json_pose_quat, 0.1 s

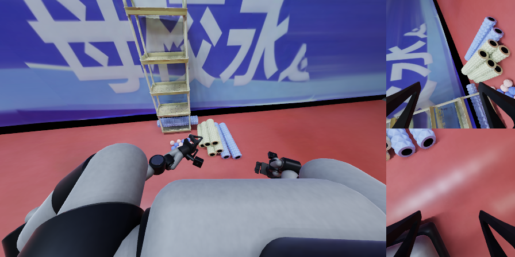R 333 -380 294, 30 -9 -95, -38 -92 -4, 89. L 418 27 475, 62 -72 -32, -21 24 -95, 89. Base. Camera 62 60 968, 70 0 -72, 0 -100 0
{"right": {"position": [0.333, -0.380, 0.294], "rotation": [0.013, 0.968, -0.195, 0.157], "gripper": 0.089}, "left": {"position": [0.418, 0.027, 0.475], "rotation": [0.201, -0.284, 0.760, -0.549], "gripper": 0.089}, "base": [0.000, 0.000, 0.000]}

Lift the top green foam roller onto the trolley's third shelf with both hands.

{"left": {"position": [0.418, 0.027, 0.474]}, "base": [0.010, -0.001, 0.015]}
